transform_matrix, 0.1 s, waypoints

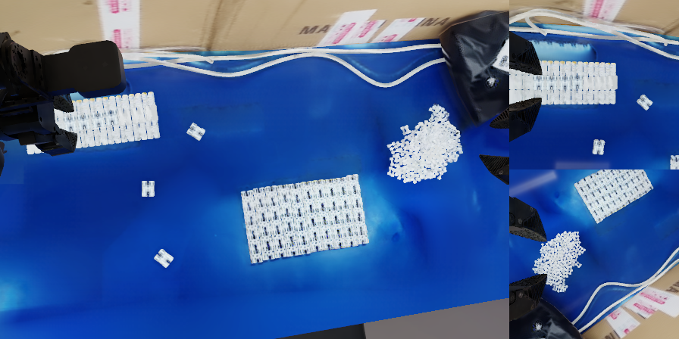R 266 -285 141, 18 29 -94, 86 -51 0, 44. L 366 249 45, 0 -25 -97, -100 -3 0, 30. Camera 184 179 851, 11 -20 -97, -14 -97 19
right matrix: 0.481 0.858 0.181 0.266 0.806 -0.514 0.294 -0.285 0.345 0.004 -0.939 0.141; gripper: 0.044
left matrix: 0.029 -1.000 0.003 0.366 -0.968 -0.028 -0.251 0.249 0.251 0.004 -0.968 0.045; gripper: 0.030

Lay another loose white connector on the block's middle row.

right matrix: 0.475 0.863 0.174 0.266 0.812 -0.506 0.291 -0.285 0.339 0.003 -0.941 0.141; gripper: 0.045
left matrix: 0.036 -0.999 0.010 0.333 -0.966 -0.038 -0.256 0.216 0.256 -0.001 -0.967 0.059; gripper: 0.040
